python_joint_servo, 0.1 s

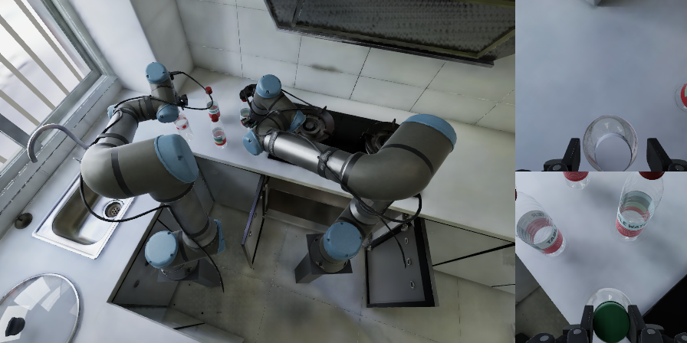R joints -46 -93 -111 -47 86 14, 516 -21 234, 32 18 -93, 49 -87 0, 33. L joints -76 -100 -105 -44 92 -2, 630 336 221, 36 11 -93, 29 -96 0, 60. Camera -192 -27 1075, 49 0 -87, -4 -100 -2
right.servo_j([-0.801, -1.624, -1.931, -0.813, 1.496, 0.239])
right.gripper.move(0.033)
left.servo_j([-1.318, -1.746, -1.835, -0.776, 1.602, -0.040])
left.gripper.move(0.060)

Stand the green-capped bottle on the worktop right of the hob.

right.servo_j([-0.801, -1.618, -1.930, -0.813, 1.496, 0.239])
right.gripper.move(0.000)
